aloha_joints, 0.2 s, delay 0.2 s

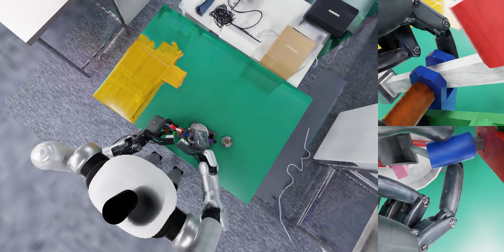R joints -25 -17 49 -83 20 11 2, 352 -15 141, -14 70 -71, 96 28 9, 17, tips 69 131 57, 54 125 141, 33 96 74, 11 104 76, -12 113 68. L joints 8 -2 -27 -99 -63 2 23, 331 90 113, 38 -44 -81, -92 -7 -39, 32, tips 48 -126 90, 3 -137 149, -10 -96 73, -31 -98 75, -50 -97 68. Camera 291 -68 1117, 11 7 -99, 59 -80 1
[0.147, -0.037, -0.479, -1.723, -1.098, 0.032, 0.397, 0.33, 0.048, -0.126, 0.090, 0.003, -0.137, 0.149, -0.010, -0.096, 0.073, -0.031, -0.098, 0.075, -0.050, -0.097, 0.068, -0.432, -0.290, 0.854, -1.442, 0.345, 0.188, 0.030, 0.17, 0.069, 0.131, 0.057, 0.054, 0.125, 0.141, 0.033, 0.096, 0.074, 0.011, 0.104, 0.076, -0.012, 0.113, 0.068]

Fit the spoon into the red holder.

[0.150, -0.043, -0.485, -1.720, -1.098, 0.036, 0.390, 0.17, 0.048, -0.126, 0.091, 0.003, -0.137, 0.149, -0.010, -0.096, 0.073, -0.031, -0.098, 0.075, -0.050, -0.097, 0.068, -0.431, -0.280, 0.861, -1.445, 0.347, 0.188, 0.031, 0.07, 0.069, 0.131, 0.057, 0.054, 0.125, 0.141, 0.033, 0.096, 0.074, 0.011, 0.104, 0.076, -0.012, 0.113, 0.068]
